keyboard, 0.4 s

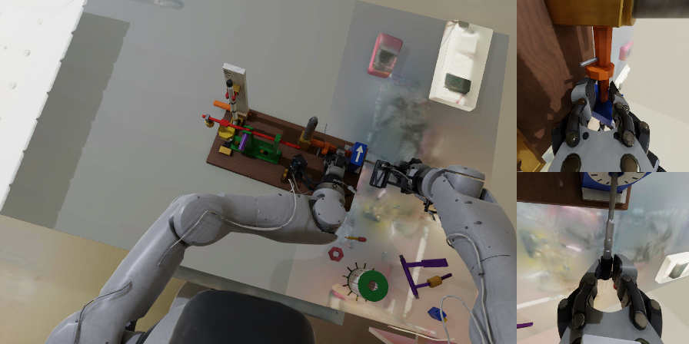R 392 952 206, -14 92 37, 26 -32 91, 21. L 229 956 266, 29 48 83, 16 -88 46, 19. Camera 1031, 0 98 21, 100 0 0

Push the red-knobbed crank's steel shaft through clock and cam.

R> a1 f1 x21 L> s1 x19
